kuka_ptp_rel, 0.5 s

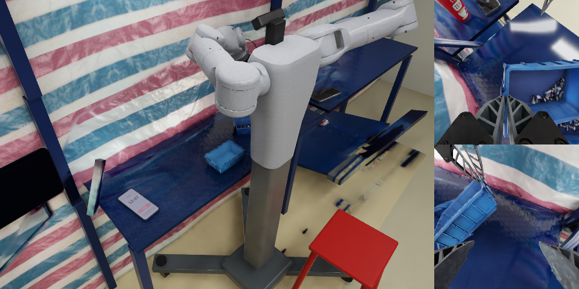R joints -28 36 -5 -125 67 19 22, 257 -400 200, 53 23 -82, 39 -92 -1, 82. L joints -3 -112 28 -50 -55 11 -48, 351 -303 178, -12 -46 -88, -78 60 -20, 2. Camera -531 789 968, 55 -53 -64, -70 -71 0

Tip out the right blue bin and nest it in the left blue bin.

L: PTP_REL {A1 -0.67, A2 3.80, A3 -0.78, A4 -6.07, A5 0.27, A6 -0.27, A7 4.38}
L: GRIP(0.0)
